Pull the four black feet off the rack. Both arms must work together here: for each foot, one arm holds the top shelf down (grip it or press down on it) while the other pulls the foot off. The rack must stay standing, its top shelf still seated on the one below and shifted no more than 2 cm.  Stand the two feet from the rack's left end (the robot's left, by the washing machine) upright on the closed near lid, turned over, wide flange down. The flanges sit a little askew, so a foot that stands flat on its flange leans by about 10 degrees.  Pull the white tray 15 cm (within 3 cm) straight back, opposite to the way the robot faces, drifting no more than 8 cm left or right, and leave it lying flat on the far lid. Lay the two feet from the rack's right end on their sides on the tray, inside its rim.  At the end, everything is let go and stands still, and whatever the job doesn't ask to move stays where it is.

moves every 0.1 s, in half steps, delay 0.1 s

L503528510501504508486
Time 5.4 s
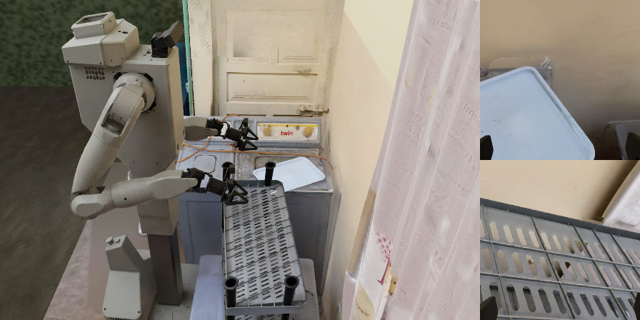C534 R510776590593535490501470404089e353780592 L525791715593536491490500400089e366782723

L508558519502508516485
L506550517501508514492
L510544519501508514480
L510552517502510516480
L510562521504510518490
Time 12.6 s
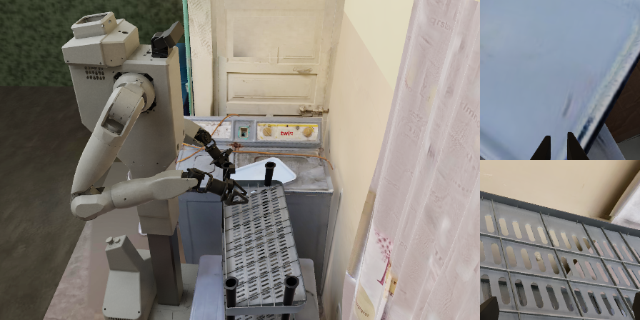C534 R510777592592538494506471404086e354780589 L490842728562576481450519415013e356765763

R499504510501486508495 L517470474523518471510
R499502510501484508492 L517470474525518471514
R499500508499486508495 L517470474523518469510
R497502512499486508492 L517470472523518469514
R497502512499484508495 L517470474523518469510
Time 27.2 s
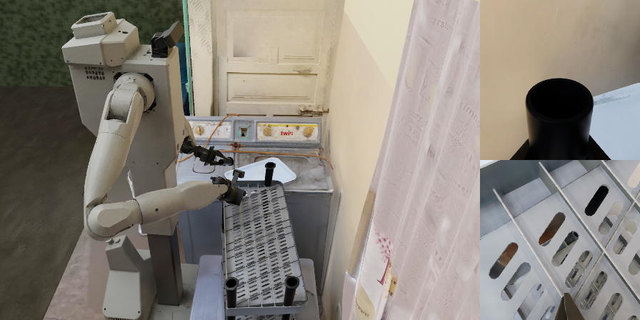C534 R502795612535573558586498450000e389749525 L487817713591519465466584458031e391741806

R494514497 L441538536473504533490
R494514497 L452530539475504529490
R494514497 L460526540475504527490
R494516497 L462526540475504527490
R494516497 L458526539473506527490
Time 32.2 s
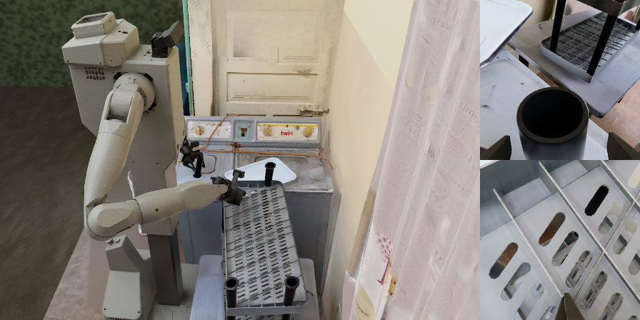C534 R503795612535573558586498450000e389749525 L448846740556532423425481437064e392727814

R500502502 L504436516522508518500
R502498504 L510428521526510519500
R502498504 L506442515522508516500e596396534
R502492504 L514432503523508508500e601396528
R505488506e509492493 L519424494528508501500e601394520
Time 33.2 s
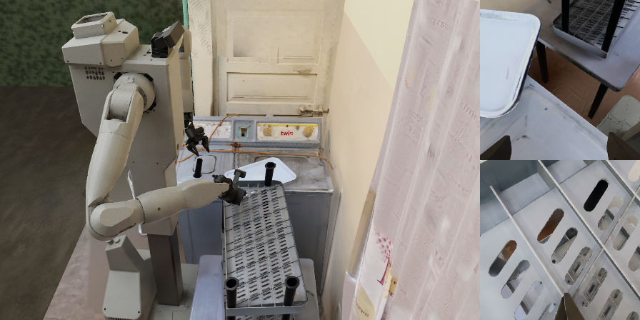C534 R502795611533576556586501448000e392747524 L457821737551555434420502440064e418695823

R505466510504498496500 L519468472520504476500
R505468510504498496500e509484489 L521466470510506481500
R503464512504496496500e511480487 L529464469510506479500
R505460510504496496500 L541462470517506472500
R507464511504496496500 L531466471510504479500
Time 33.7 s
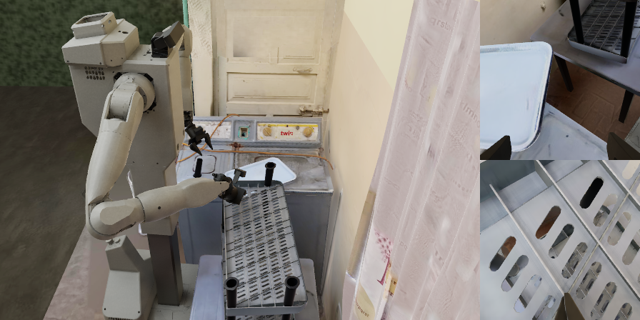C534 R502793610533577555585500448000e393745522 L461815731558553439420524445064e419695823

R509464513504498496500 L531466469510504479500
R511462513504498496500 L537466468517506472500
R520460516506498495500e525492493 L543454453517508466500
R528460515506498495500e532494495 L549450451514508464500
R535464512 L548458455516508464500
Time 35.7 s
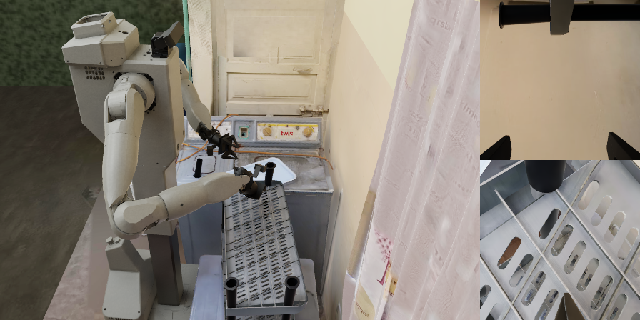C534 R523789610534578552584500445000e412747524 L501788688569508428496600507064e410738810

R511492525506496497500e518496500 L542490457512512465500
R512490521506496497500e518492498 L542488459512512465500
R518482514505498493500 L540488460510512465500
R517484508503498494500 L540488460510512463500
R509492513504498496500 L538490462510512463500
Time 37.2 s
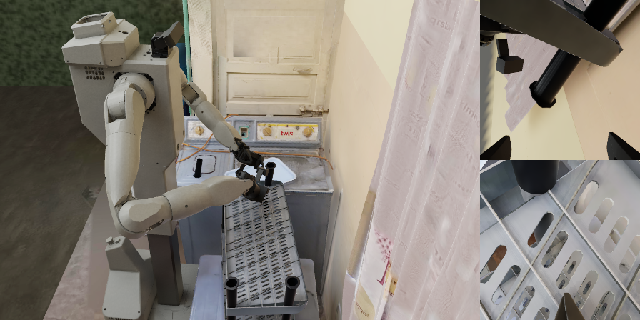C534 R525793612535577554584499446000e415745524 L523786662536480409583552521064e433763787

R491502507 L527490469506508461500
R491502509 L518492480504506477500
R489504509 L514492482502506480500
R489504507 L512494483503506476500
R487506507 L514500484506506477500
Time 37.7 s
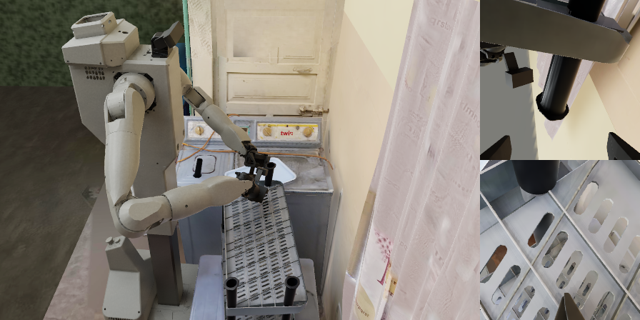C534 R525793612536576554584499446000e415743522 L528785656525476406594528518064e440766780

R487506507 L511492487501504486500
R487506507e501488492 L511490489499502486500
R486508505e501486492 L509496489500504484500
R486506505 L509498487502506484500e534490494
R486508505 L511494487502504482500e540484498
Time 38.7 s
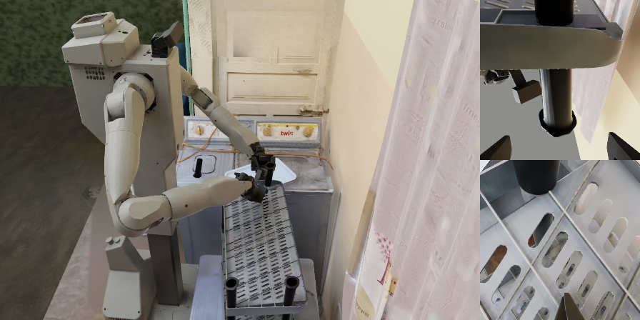C534 R525793612537575555584498446000e415742521 L532785652514475404599506513064e450766775

R486508505
R486508505
R486510505
R486508505
R486508505
R486510505
R486510505
R486510505
R486508505
R486510505 L501494474
R485510506 L505488449498500502500
R484510504 L505484433496500502491
R484512504 L507478431496500500491e538504464
R484512504 L510480439496500500490e541496472
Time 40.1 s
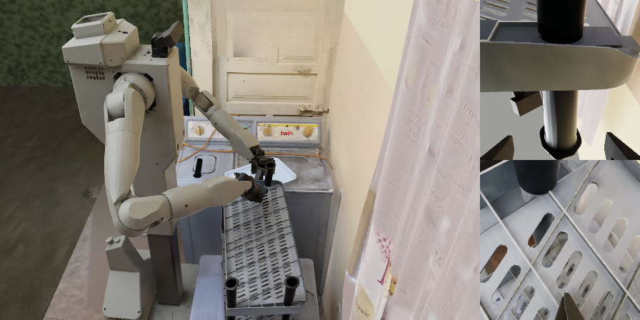C534 R525793612537575555584498446000e415742521 L531784643514474404599507513058e452768771

R484512504 L514476446498500500495
R482512504 L524476463498498500494
R482514504 L513486468
R482514504e499488492 L506494477500500500495
R482514504e501486492 L502496482e522488498
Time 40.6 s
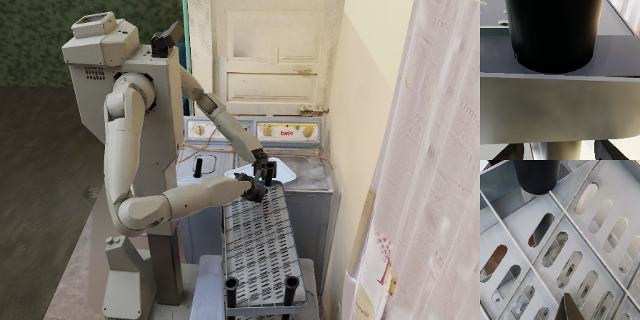C534 R525793612537575555584498446000e415741521 L534780633514473405599507513046e459767765

R482514502 L501500490500500502495e524482503
R482516502 L506494495
R480516504 L506492497502500498489
R482516504 L504496500500498500491
R482516504 L502496500500500500485
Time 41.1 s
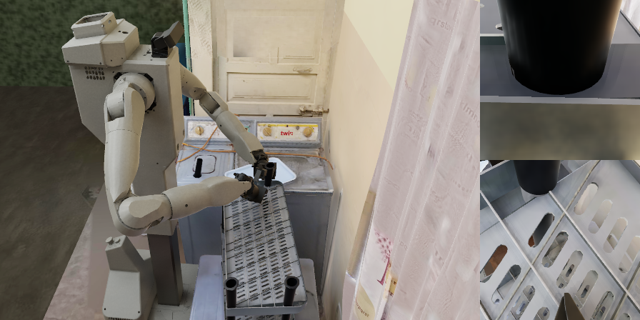C534 R525793612537575555584497446000e415740520 L534780630514473405599507513034e462766765

R482516504 L502496500500500502488e517484508
R482516504 L504492500500500502470e519480510
R482516504 L502490498502500500470
R482516504e499490494 L506484497500500500470
R482516504e501488494 L506480497
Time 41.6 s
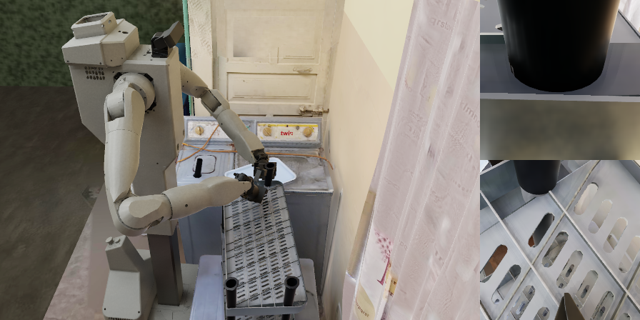C534 R525793612538575555584497446000e415740520 L534780630514474404599507513031e464763766

R482514502 L504478496
R482514504 L506472495
R482516504 L508466495e519480508
R482516504 L508460495e521478510
R482516504 L508444497
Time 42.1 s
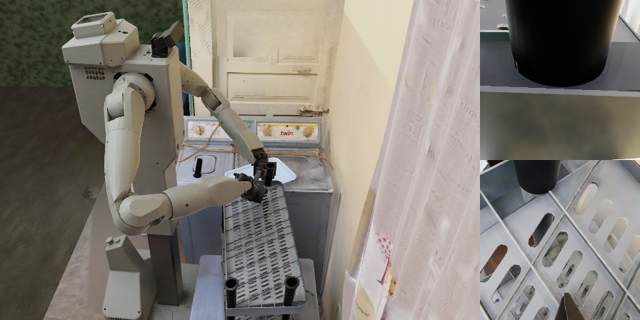C534 R524793612537575555584497446000e416738519 L534780630515477404599508513031e465762767

R482516504 L504436500494498497490
R482516504 L504434498492500497490
R482516504 L504428498489500495490
R484516502 L508422497487500493490
R484518502 L508418497485500494490
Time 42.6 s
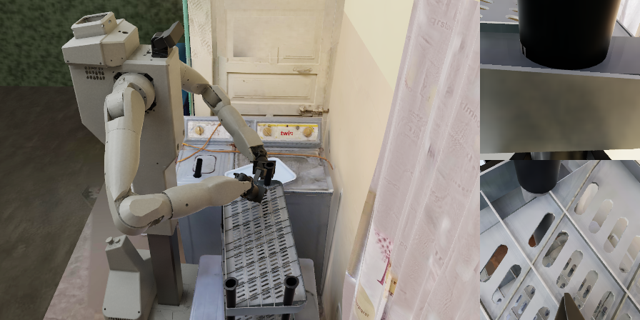C534 R524793612537575556585498447000e416738519 L533779631516482403598510514031e466759770

R486518501 L508416497485500494490
R488516501e504492496 L506424495487502493490e521480506
R486516501e504490496 L502474500e515482506
R486514501 L500496502
R486514501 L504496504
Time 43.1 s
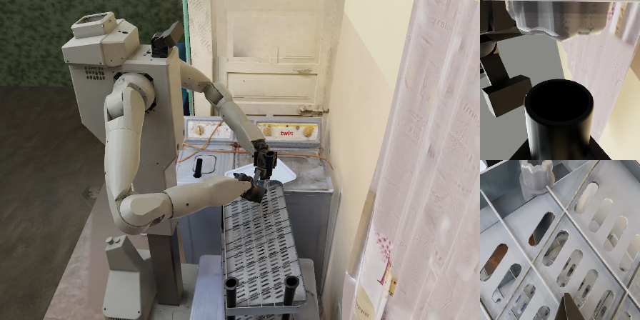C534 R524793612537575555584498447000e417737519 L534765630513473405599506512031e469756771

R486516501 L504496502
R486516501 L502496500
R486516501
R486516501 L502496500
R486516501
R486516501
R486516501
R486516501
R486516501
R486516501
R486516501
R486514501
R486516501 L490510519493492509490
R486516501 L480518536486484518490
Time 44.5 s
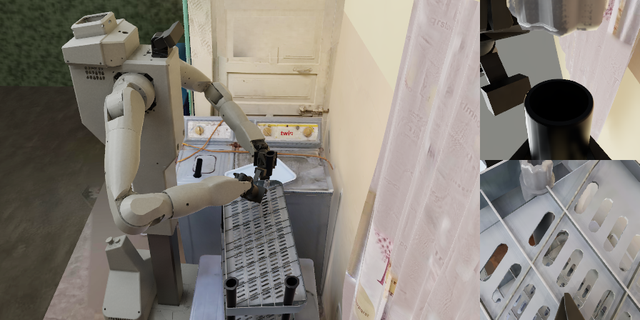C534 R524793612537575555584498447000e417737519 L534765630515472405599508514031e468757772

R486516501 L465534552481480526490
R486516501 L458548557481482528490
R486516501 L462540558479480528490
R486516501 L468532560479480526490
R486516501 L468530560479480528490e418524523
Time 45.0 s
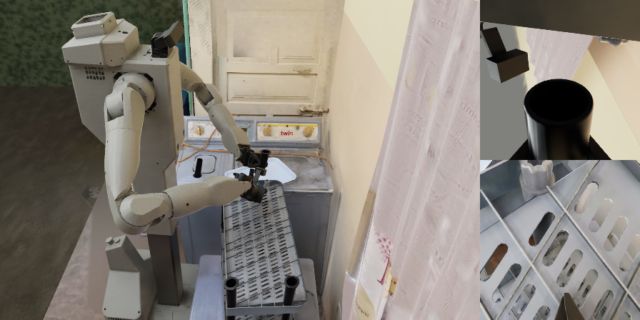C534 R524793612537575555584498447000e417737519 L528771643538463416591533527031e454761778

R486516501 L470532559481480528490e414526519
R486516501 L470534563477478533490e409524518
R486516501 L460546564476480537490e407522518
R486516501 L461548566478480537490e407516518
R486514501 L463544566478480537490e409512518
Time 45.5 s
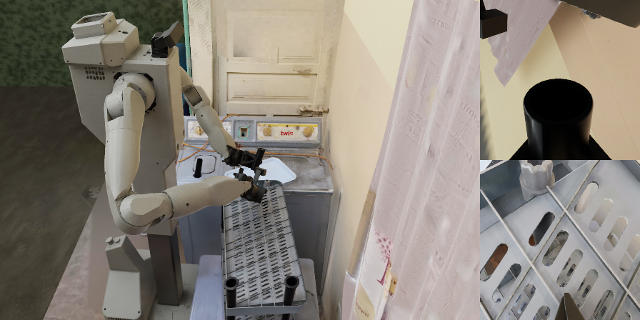C534 R524793612537575555584498447000e417737519 L523777657560461430575558533031e437765783

R486516501 L467538566477482535490
R486516501 L468538564477484535490
R486516501 L472538561479486534490e415504511
R486516501 L478530559479486532490e412506505
R486516501 L476534561478486537490e412502507
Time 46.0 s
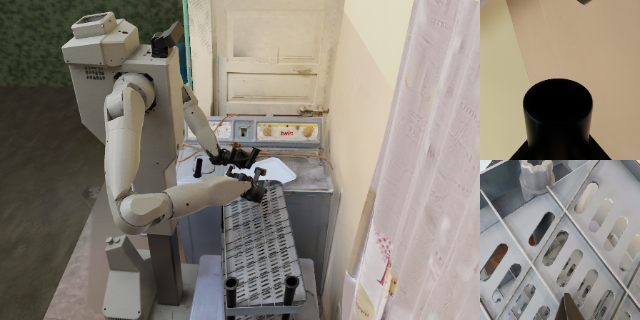C534 R524793612537575555584498447000e417737519 L519785672579470447551581530031e420765787

R486516501 L468542560476486541490e417494511
R486516501 L466546560476488541490e423488514
R486516501 L472540559478488539490
R486516501 L480532554479490534490
R486516501 L483528552481492534490
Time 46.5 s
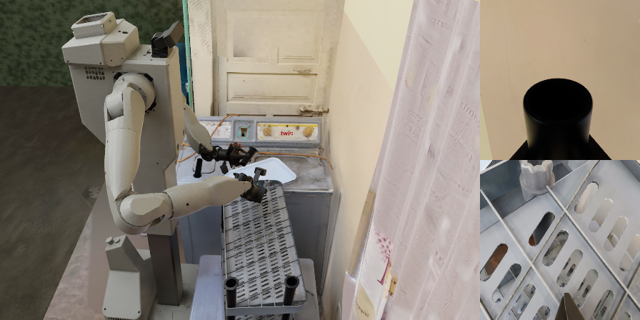C534 R524793612537575555584498447000e417737519 L514793687592489462519597516031e404763790

R486514501 L488526554481492532490e458476519
R486516501 L485528552481494532490e458474519
R486516501 L483534552480494536490
R486516501 L481536546480496536490
R486514501 L487528552481496532490
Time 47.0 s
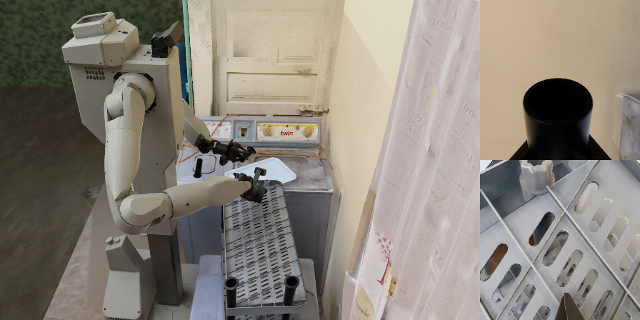C534 R524793612537575555584498447000e417737519 L513800700594511468488599497031e396757795

R486516501 L489528551481496532490
R486516501 L485528550479496534490
R486516501 L481530550479496532490
R486516501 L475532551479498532490
R486514501 L473534553477498533490
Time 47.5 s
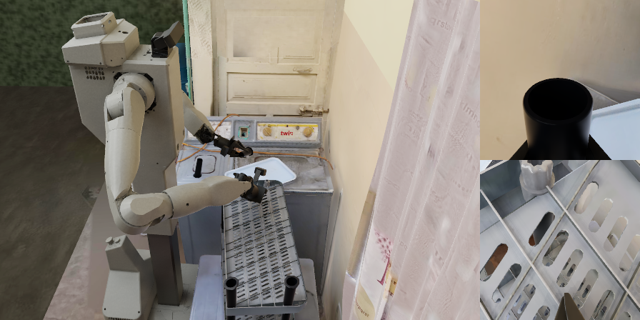C534 R524793612537575555584498447000e417737519 L511806713589531468461589477031e393747803

R486516501 L471534553477498531490
R486516501 L467536554477500531490
R486516501 L461540554475500531490
R486516501 L460542558475500531490
R486516501 L456542557475500529490
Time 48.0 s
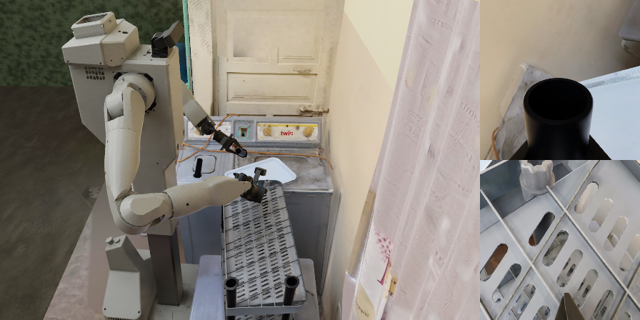C534 R524793612537575555584498447000e417737519 L505813726579545460440567457031e391734811

R486516501 L454542557475500529490
R486516501 L450542558473500527490
R486516501 L448542556472500525490e525440528
R486514501 L462530538484500516490e535452523
R486516501 L464528536486502516490
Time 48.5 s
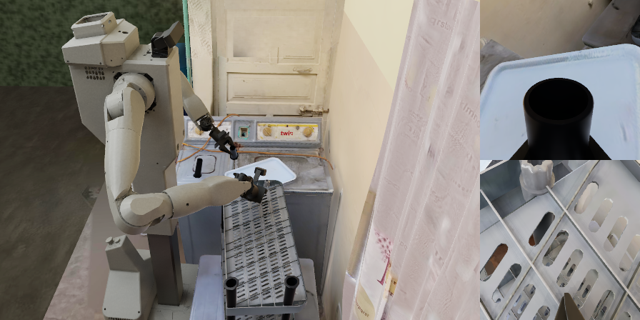C534 R524793612537575555584498447000e417737519 L494822739568551448428539443031e393721816

R486516501 L464524540475502515490
R486514501 L468524538481500512490
R486516501 L454534541484498516490e538468514
R486516501 L447530536476500517490e546468513
R486516501 L462524536481502512490e543474512
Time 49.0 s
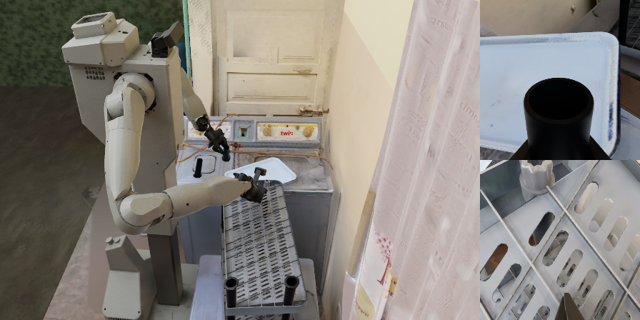C534 R524793612537575555584498447000e417737519 L484828745562548438424518438031e397715819

R486514501 L481518548483500508490
R486514501 L472516539475500509490
R486516501 L465522534479498508490
R486516501 L451532535479498510490e495516494
R486516501 L445528532473498511490e493522493
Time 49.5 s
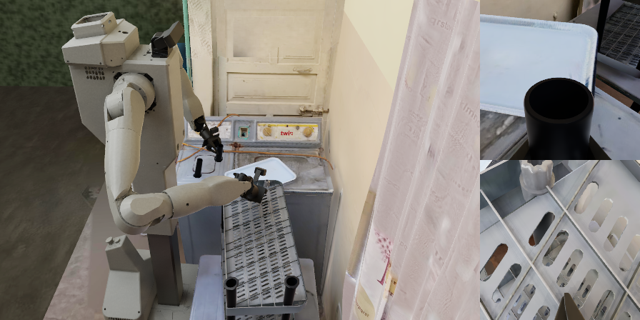C534 R524793612537575555584498447000e417737519 L474833755557541429423498437031e400714820

R486516501 L471518529481498506490
R486516501 L491514533488496501490
R486516501 L480512518484500504490
R486516501 L483512514490498503490
R486516501 L489526507
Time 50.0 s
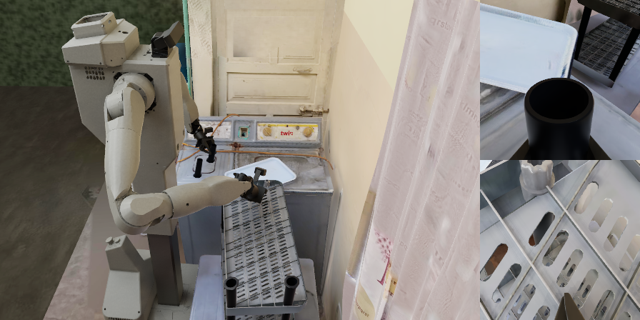C534 R524793612537575555584498447000e417737519 L466837761555532423423482438031e398719818

R486516501 L496526498498500500490
R486516501 L498528502
R486514501 L500518500
R486516501 L500516500
R486516501 L500518500e478526486
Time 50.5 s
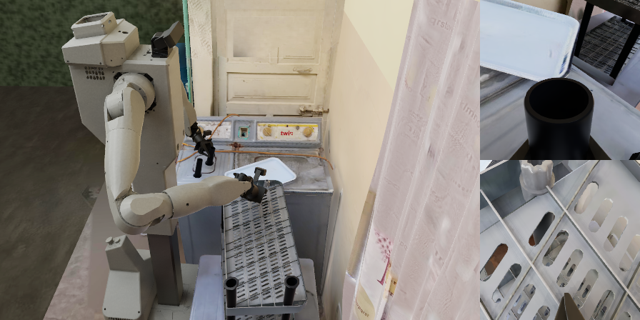C534 R524793612537575555584498447000e417737519 L464842761556530423424481438031e394725815

R486514501 L502520502e474528483
R486516501 L498518498
R486516501 L485522495
R486516501 L492520499
R486516501 L498512500
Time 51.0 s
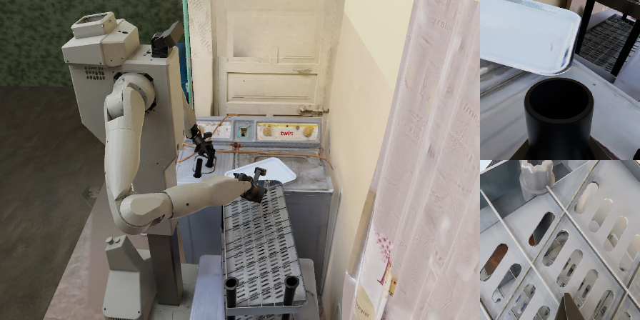C534 R524793612537575555584498447000e417737519 L464845761555531423424481438031e391729813

R486516501 L502506500e481516488
R486516501 L500504500500500500535e483512490
R486516501 L498504500498498500535
R486516501 L483508496498500502531
R486516501 L494504501500500502511
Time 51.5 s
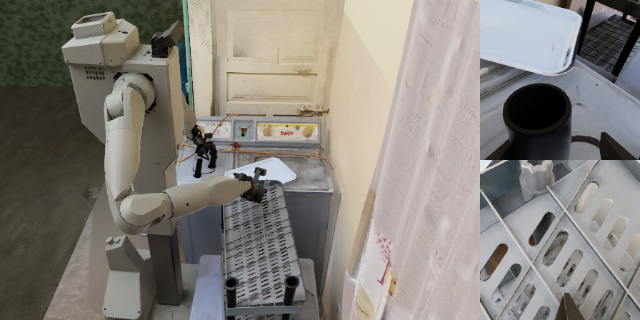C534 R524793612537575555584498447000e417737519 L465846761555530422423481438059e389731811

R486516501
R486514501
R486516501
R486516501
R486516501
R486516501
R486516501
R486516501
R486516501
R486516501
R486516501
R486516501
R486516501
R486516501
R486516501
R486516501
R492506505 L505480506509502505500
R499496508 L509460513515504510500
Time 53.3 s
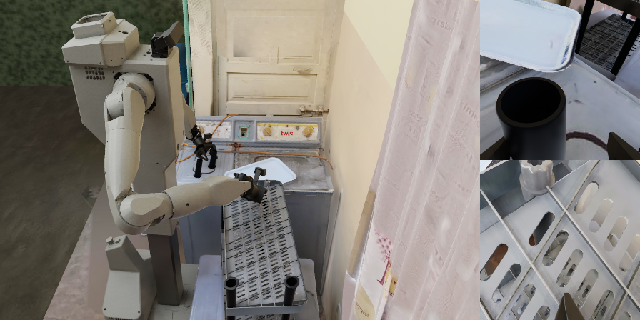C534 R524793612537575555584498447000e417737519 L465846761556531423424481437064e390730812

R501486510 L508438517522510516500
R503476510 L513428525526510519500
R503474512 L506440517522508520500e642356548
R501462512 L506430497518506518496e665350537
R499450510506498495500 L514418480518506518500e681344523
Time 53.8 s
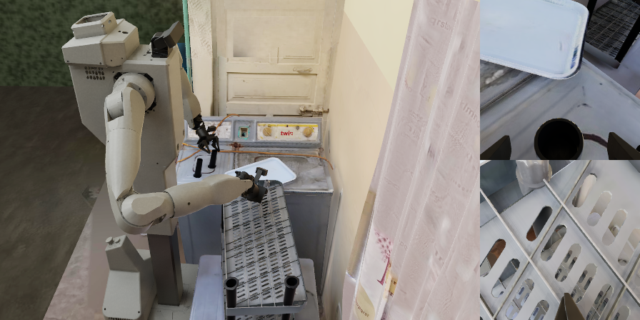C534 R524793611534578553584500446000e418736519 L467837765550545426424481437064e403711820

R499448510506498495500 L522414478516504516500e670352512
R499450506504498496514 L538408458511500509491e643374505
R496454502504500496507e498470484 L538410440505500506491e613396500
R496448500505500493505e496464482 L534414424498498504500e578422498
R500454502503498494500 L526436439e542452498
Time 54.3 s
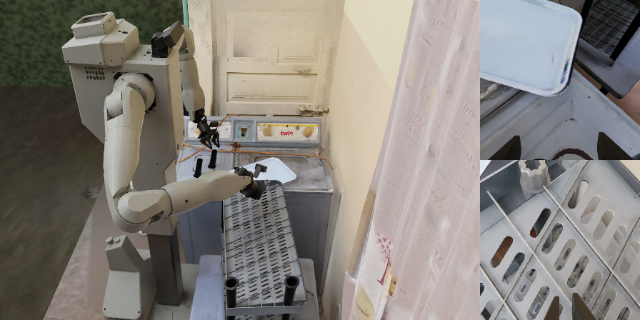C534 R522787609535578552583501444007e416732516 L470826758547552428426479436051e421695823

R502458496503500492509 L532448442496498496492e514476499
R495460490505502491510 L532456442493496495492
R489460487505502491507 L532456436493496495495
R491472489503502494500 L516470456
R491472493504502496510 L512472457496498498492
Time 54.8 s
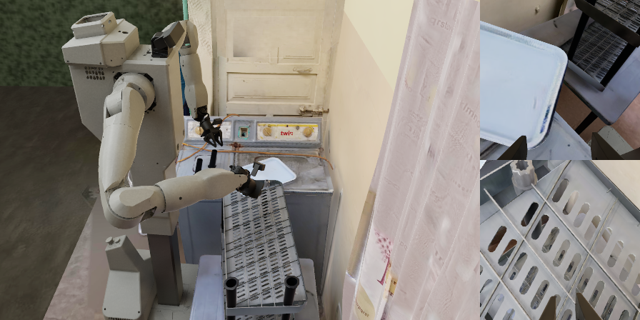C534 R522781602540576551581497441013e412725512 L475814743549548427427477435043e426689823

R489468493505502493510 L517470452496498498492
R489464487505502491506 L522460437492498497500
R493472489503502494500 L518470456494498497500
R491474491504502496510 L516476456496498498491
R489470493505502493510 L516474446496498500491
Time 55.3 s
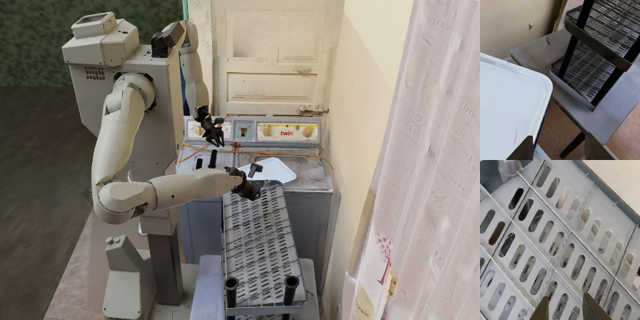C534 R520778596545575549578494437024e407717509 L479807732551544426428475435032e426690823

R487466487505502493506 L521462433494498499500
R493472489503502494500 L515470452494498497500
R493474493503502494510 L514474456496498498492
R489472493505502493510 L514474446496498500493
R487470487505502493506 L519464432494500499500
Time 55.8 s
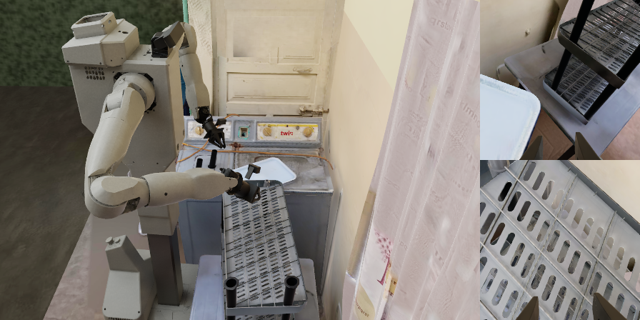C534 R518775590549573547575492434038e402710507 L482801720552543426429473435019e423694823

R493474489504502496500 L515470452494500497500
R493474491504502496509 L513476454496500498493
R491472491505502493509 L514476446498500500493
R486472485505504493506 L521464431
R491478489 L515468448494500497500
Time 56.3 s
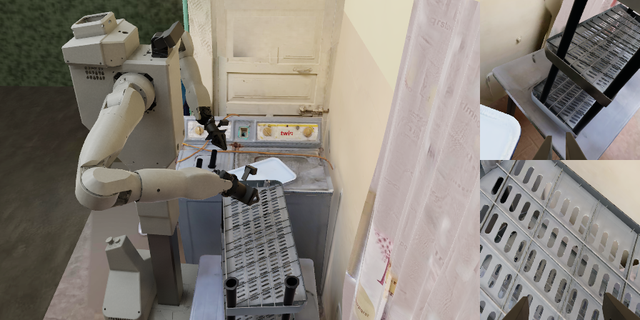C534 R516771583553571546571491430048e398700505 L486795707551541425429471436009e418704822

R491478493504502496509 L515474450494500497500
R489476493506502495509 L516478444
R486476483504502496506 L521468429496502498500e477582476
R493478489 L516470446494502499500e490554483
R493480493504502496508 L519472450496502498491
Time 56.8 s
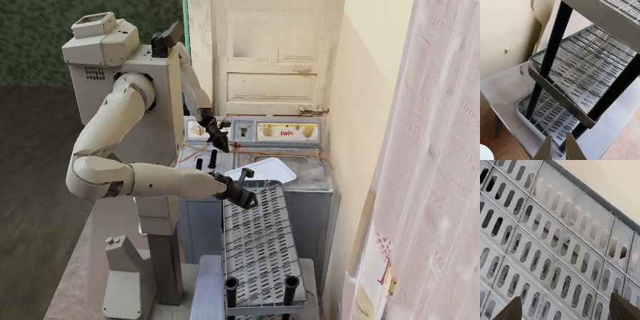C534 R513769575557571543568489427057e393690504 L488789692550539423429468438009e411719818

R491480491506504495507 L520472442500502498491
R486480483506504495500 L521470427498502498500
R493478491504502496500 L512470444494502499500
R495480492504502496500 L517474450496502498500
R493480491506502495500 L516480442500504500500
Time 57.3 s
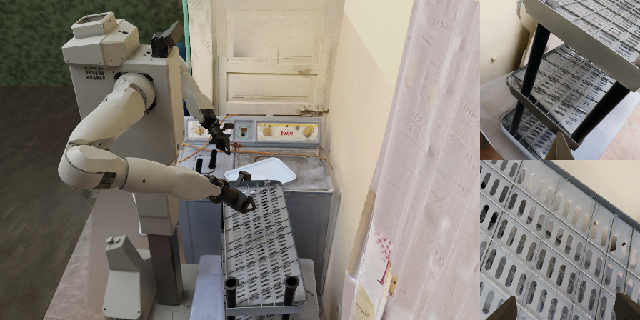C534 R511767568560570540564489424064e390682504 L491784679548538421427467440000e410735812

R488482481506504495500 L520474425498504500500
R493482489 L518472446
R495482490504502496500 L517474448498504498500e507562455
R495482488506504495500 L512482442502506500500
R490484481504504498500 L514478424498508502500
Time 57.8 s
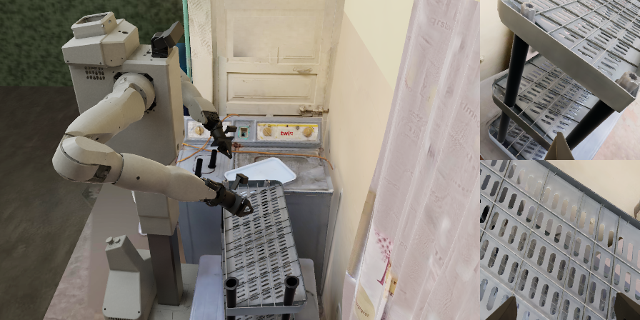C534 R509766563562568539561489422064e387675505 L493781666543540419425466443000e412749802

R497482488 L516476446
R497484490504502496500 L519476448500504498500
R495486488506504495500 L514486440504506500500
R490488481506504495500 L512484422500510502500
R499482488504502496500 L516476446498506500500
